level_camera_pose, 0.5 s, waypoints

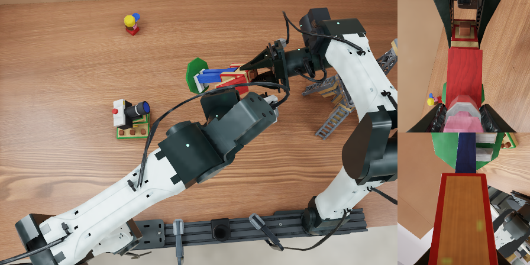R 103 642 346, -96 26 -12, 28 74 -61, 31. L 56 590 264, 17 62 77, 30 71 -64, 20. Camera 883, -1 95 31, 100 1 0
R526661336404526488528574439031 L514647316517562577530571436020

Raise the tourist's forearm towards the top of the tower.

R525659337404524488526576441015 L517647316493568573531571437006
